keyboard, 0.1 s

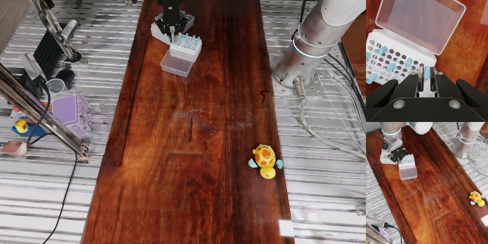R -43 608 690, 1 100 0, -100 1 -9, 9. Camera 691, 0 89 45, 100 0 0

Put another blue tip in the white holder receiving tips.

> r6 x9
